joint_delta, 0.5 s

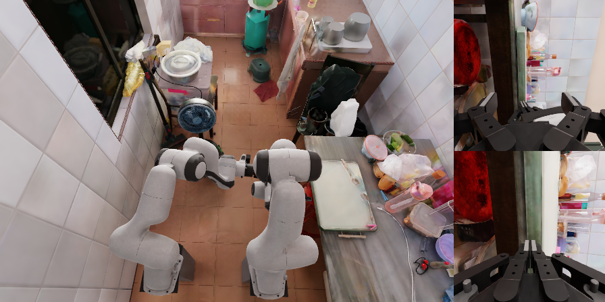R joints 6 31 -10 -148 -91 114 46, 320 -487 23, -1 -95 -32, -3 -32 95, 1. L joints -14 62 -22 -97 -102 113 28, 462 -297 38, -9 -100 2, 1 2 100, 85. Camera -131 -38 1259, 51 0 -86, 3 -100 2

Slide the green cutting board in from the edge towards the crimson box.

R475485477509455527465499 L538441517440534477482500
